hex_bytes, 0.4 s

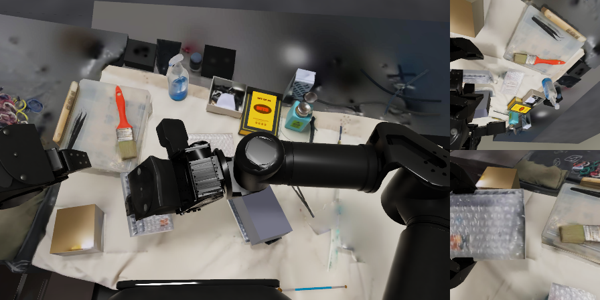R -71 712 122, -49 86 -15, 83 51 21, 82. L -194 589 170, 53 75 39, 73 -64 24, 53. Camera 846, 12 93 34, 99 -13 0

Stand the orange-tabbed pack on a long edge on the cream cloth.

92669E5E5B737C076A9C0716A2C9C98017F98057F8
